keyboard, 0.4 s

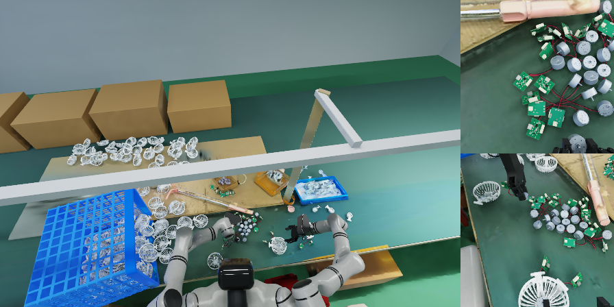R 301 1246 453, -56 82 14, 24 0 97, 61. L -21 1319 451, 8 98 18, 92 0 -39, 23. Camera 1393, -2 75 66, 100 3 0

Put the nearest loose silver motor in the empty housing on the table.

L> a41 r3 s44 x23
